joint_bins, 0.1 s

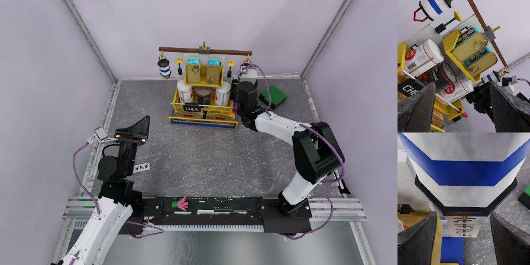R joints 27 100 62 23 32 7, 486 -152 194, 97 -10 -22, -9 -100 2, 50. L joints -15 20 12 25 -9 -57, 255 233 297, 96 -10 28, -29 -47 84, 51. Camera -108 16 857, 49 3 -87, 1 -100 -3

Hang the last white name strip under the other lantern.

130 119 119 132 130 134 156 129 123 131 110 126 122 153
